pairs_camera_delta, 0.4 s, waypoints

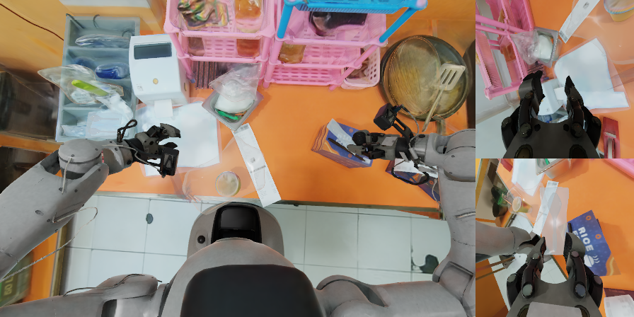R 339 -43 681, -71 -13 69, 61 -61 51, 35. L -189 -60 680, 61 -31 73, -25 80 55, 40. Camera 931, 0 -10 -100

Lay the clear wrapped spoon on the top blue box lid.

R: position x=+74 y=-10 z=+24 rotation rx=+14.2 ry=+15.7 rz=-11.1 grip=-7 | L: position x=-90 y=-8 z=+25 rotation rx=-11.8 ry=-12.9 rz=-8.8 grip=-1
